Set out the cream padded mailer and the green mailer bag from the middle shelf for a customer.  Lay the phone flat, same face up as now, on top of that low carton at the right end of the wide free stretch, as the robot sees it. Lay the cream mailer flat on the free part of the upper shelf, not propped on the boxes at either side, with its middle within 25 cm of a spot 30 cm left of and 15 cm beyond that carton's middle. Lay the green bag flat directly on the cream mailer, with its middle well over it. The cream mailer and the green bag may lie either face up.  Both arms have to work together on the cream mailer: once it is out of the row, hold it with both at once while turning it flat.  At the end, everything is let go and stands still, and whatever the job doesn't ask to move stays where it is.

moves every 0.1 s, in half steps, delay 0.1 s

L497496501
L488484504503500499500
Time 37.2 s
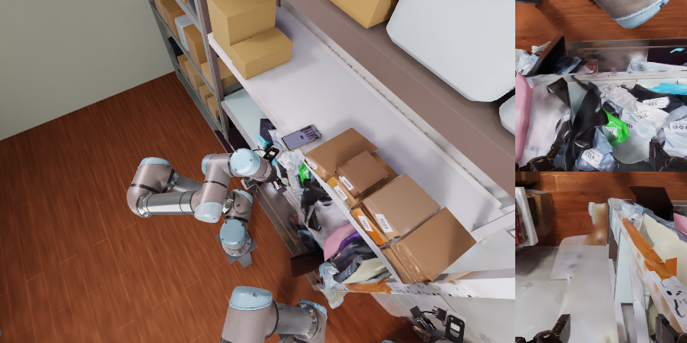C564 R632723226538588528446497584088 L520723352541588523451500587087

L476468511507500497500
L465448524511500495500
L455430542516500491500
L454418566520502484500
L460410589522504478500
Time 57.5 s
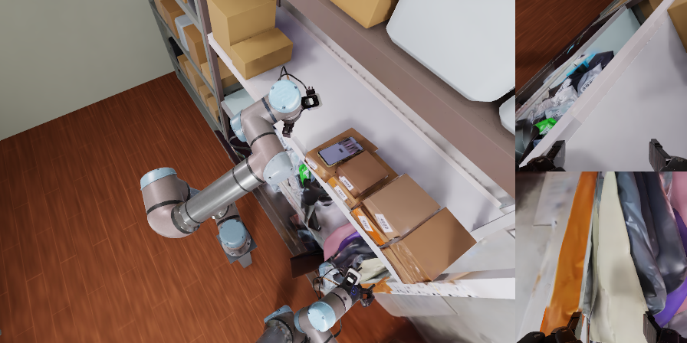C564 R608761262577550540451506587067 L529679394519587545523451584087

L378500544475540541500
L376500538471540536500
L378498532470542531500
L380498526469542525500
L381496520470540521500
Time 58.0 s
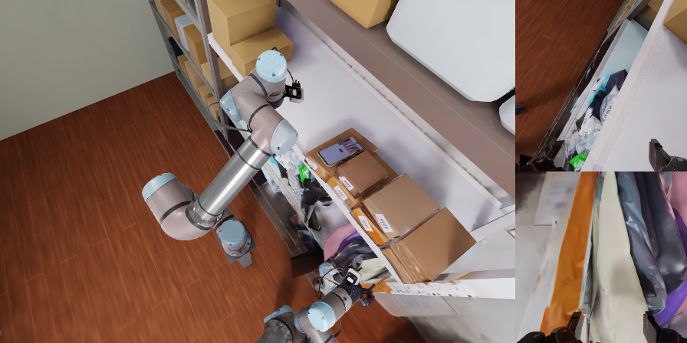C564 R608761262577550540451506587067 L511679401507595530549470582087

L385496515468540515500
L390494511469538511500
L395494507471536504500
L398494505473534501500
L405494502475532498500
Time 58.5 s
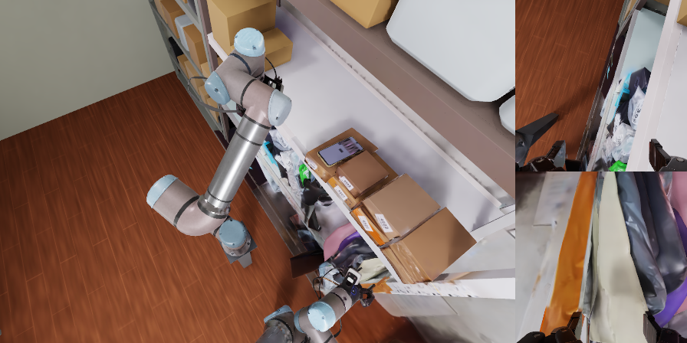C564 R608761262577550540451506587067 L494678403503599513567488573087

L412492499477530494500
L418492496478528493500
L426492496482526491500
L433492496485524490500
L441494495488520489500
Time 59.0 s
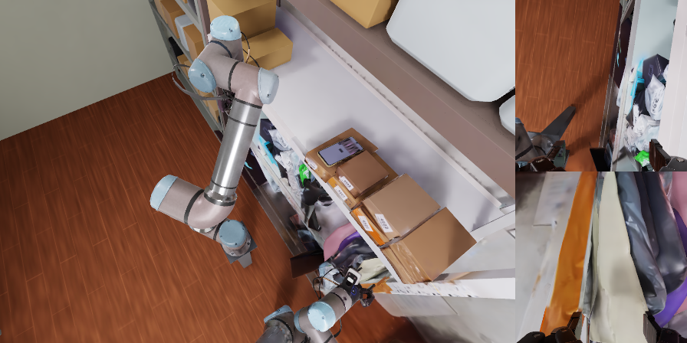C564 R608761262577550540451506587067 L480677403506600500578495563087

L448494495489518491500
L457494496491514492500
L466496497493510493500
L477496499494508494500
L486498500498504496500
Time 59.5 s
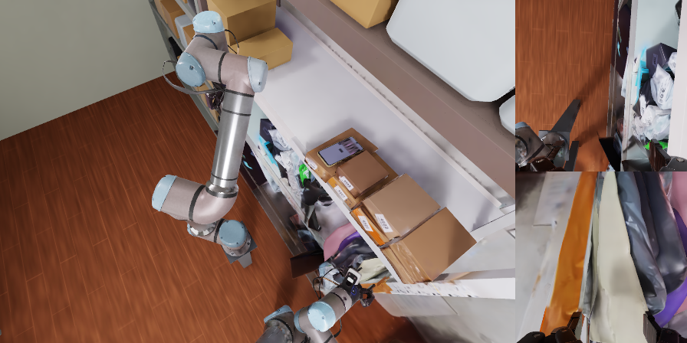C564 R608761262577550540451506587067 L473676402510599494583495556087

L493500500
hold
hold
hold
hold
hold
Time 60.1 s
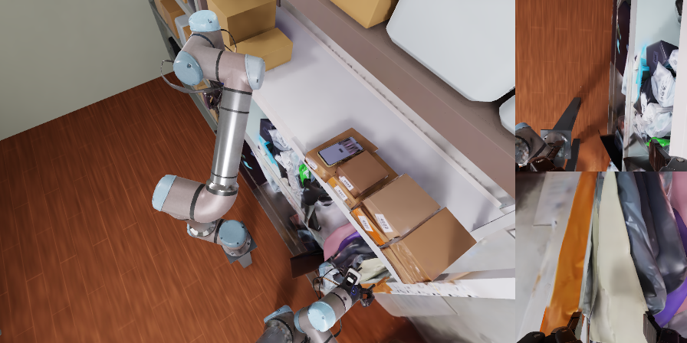C564 R608761262577550540451506587067 L472676402511599493583495555087

hold
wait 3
R510502507
R520502513
R527502518
R532502521
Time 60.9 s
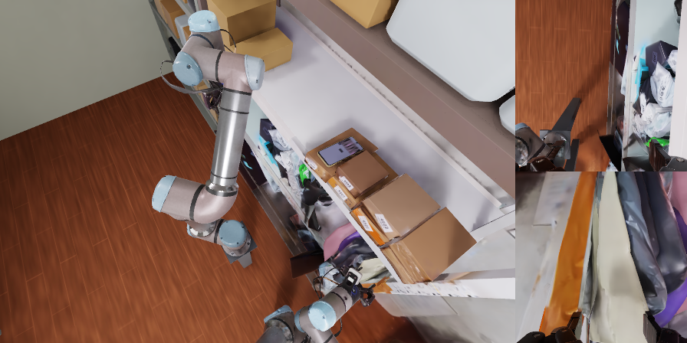C564 R608762262577550540451506587067 L472676402511599493583494555087

R532500521
R530500520
R528500519
R525500517
R521500516
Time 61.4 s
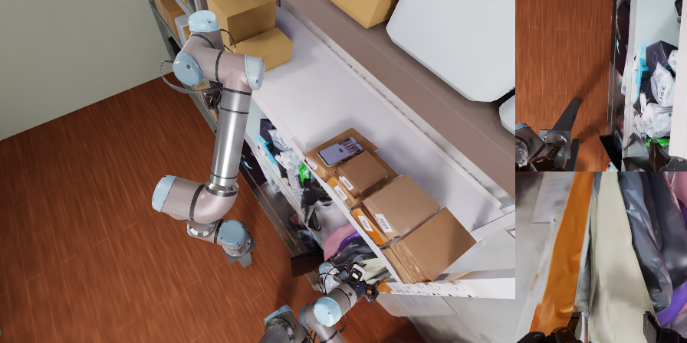C564 R613762265577550540451506587067 L472676402511599493583494555087

R519502515500500500495
R517502514500500500495
R516502513500500500495
R514500512
R512500511
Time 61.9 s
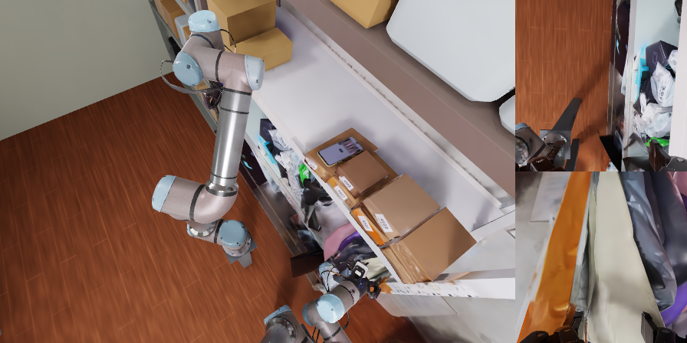C564 R616762267577550540451506587062 L472676402511599493583494555087

R511500509
R511500509
R509500508
R509500508
R507500507
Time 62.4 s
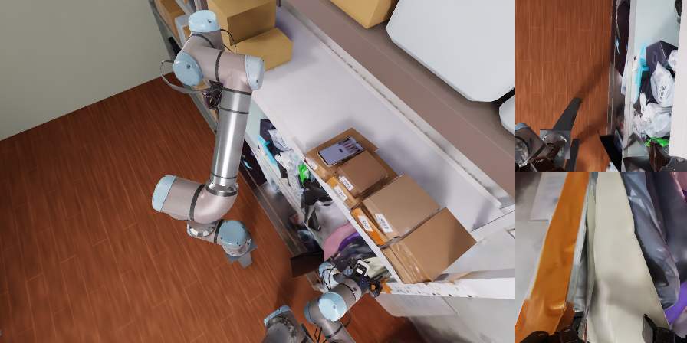C564 R617762269577550540451506587062 L472676402511599493583494555087

R507500507
R506500506
R507502504
R507502504
R507502504
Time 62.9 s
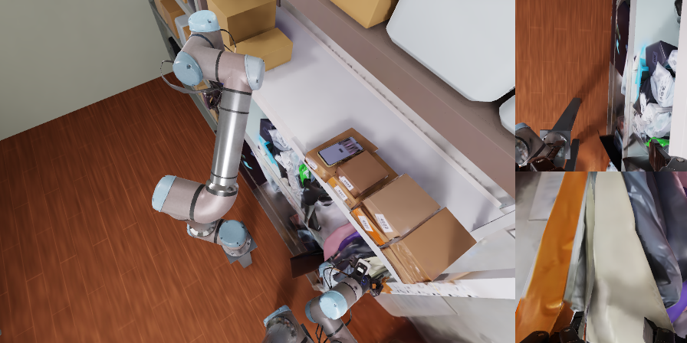C564 R618762270577550540451506587062 L472676402511599493583494555087

R506500506
R507500507
R507500507
R506500506
R505500503
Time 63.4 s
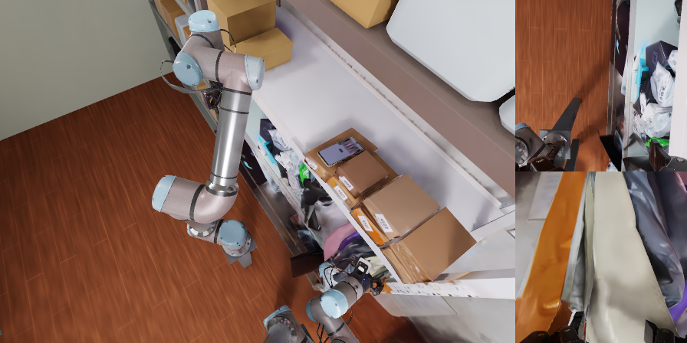C564 R619762271577550540451506587062 L472676402511599493583494555087

hold
hold
hold
R500500500500500500460
R500500500500500500460
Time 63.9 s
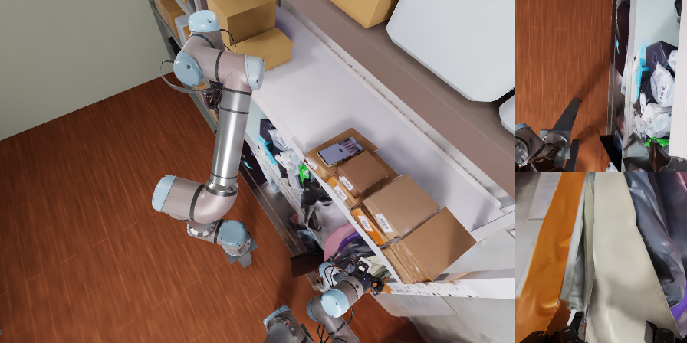C564 R620762271577550540451506587062 L472676402511599493583494555087

R500500500500500500460
hold
R500502500500500500460
R500502500500500500460
R500502500500500500460
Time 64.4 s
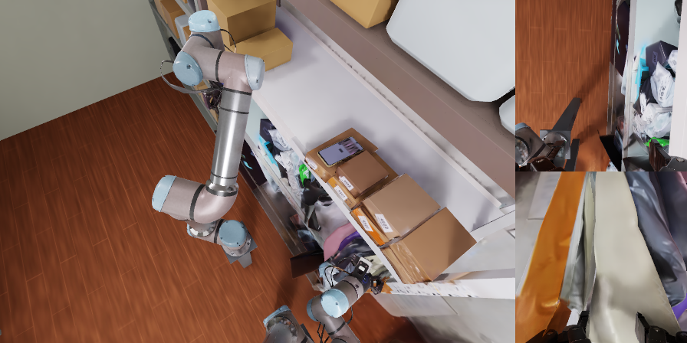C564 R620762271577550541451506587050 L472676402511599493583494555087

R500500500500500500460
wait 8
R490498493
R480498487
R469496482
R462494477502500501490
R461492476
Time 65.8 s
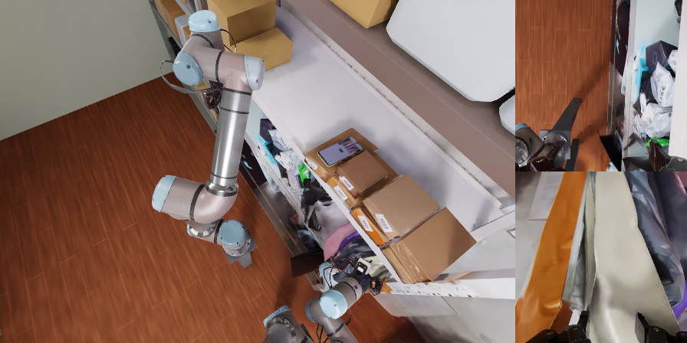C564 R618762270577550540451506587050 L472676402511599493583494555087

R459490475
R458490477
R461492476
R458492477502500501490
R459492475
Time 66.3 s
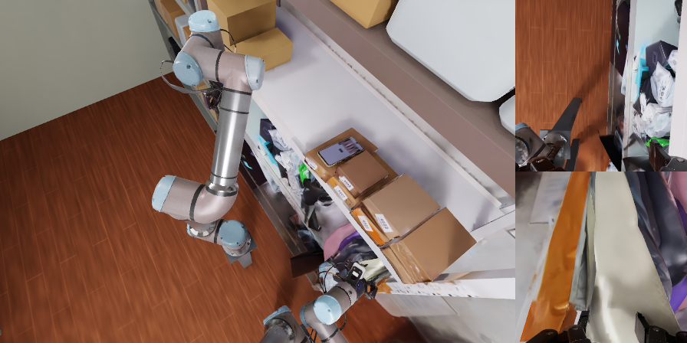C564 R612761266576550541451505587050 L472676402511599493583494555087

R459492475
R457492474
R456492476
R456492476
R456492476503500499490
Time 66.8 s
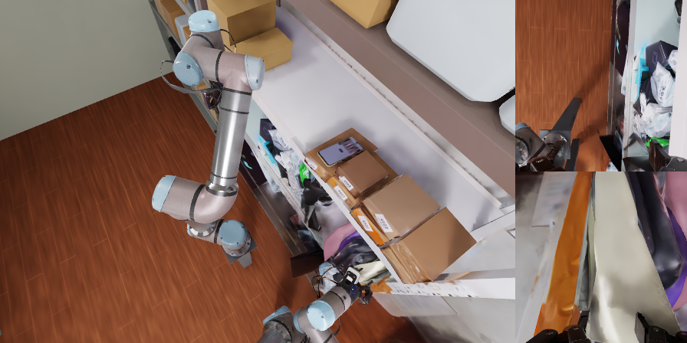C564 R605760262576550541451504587050 L472676402511599493583494555087

R461492476
R461492476
R459492478
R457492478
R457490478
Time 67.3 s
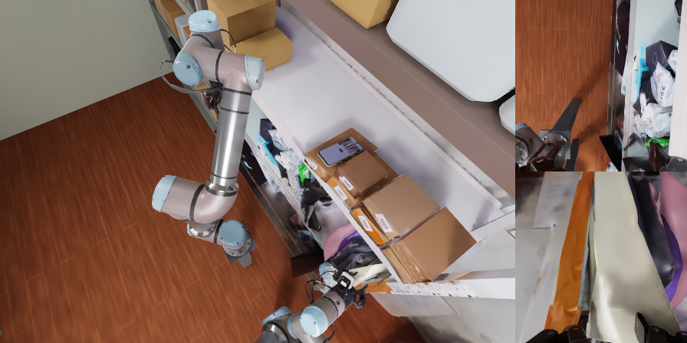C564 R599759259576550541451503587050 L472676402511599493583494555087

R455490477
R455490477
R455490477
R458490480
R457490481500502500490
